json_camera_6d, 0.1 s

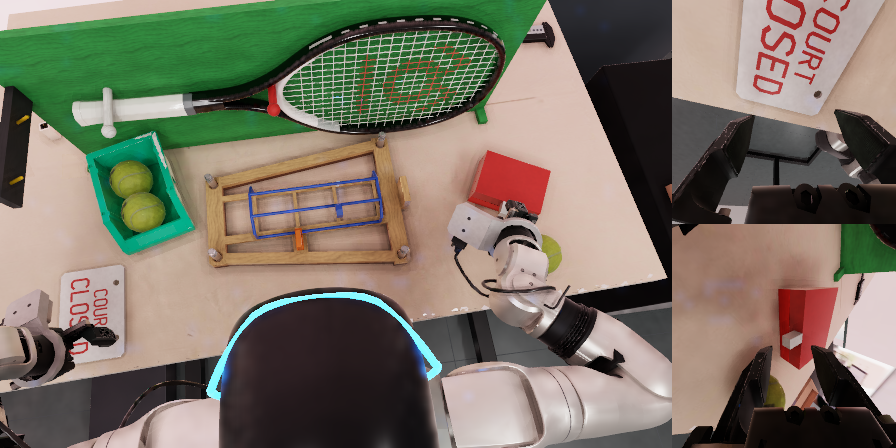R 276 -11 672, 24 -39 89, 25 -86 -45, 43. L -377 193 623, 4 26 96, 87 -48 9, 82. Camera 692, 0 -31 -95
{"right": {"position": [0.276, -0.011, 0.672], "rotation": [-0.937, -0.333, 0.106, 0.254, -0.858, -0.447], "gripper": 0.043}, "left": {"position": [-0.377, 0.193, 0.623], "rotation": [-0.483, -0.840, 0.249, 0.875, -0.476, 0.092], "gripper": 0.082}}

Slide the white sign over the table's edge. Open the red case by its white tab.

{"right": {"position": [0.276, -0.012, 0.672], "rotation": [-0.939, -0.329, 0.102, 0.251, -0.856, -0.451], "gripper": 0.042}, "left": {"position": [-0.386, 0.196, 0.622], "rotation": [-0.520, -0.811, 0.267, 0.853, -0.507, 0.121], "gripper": 0.082}}
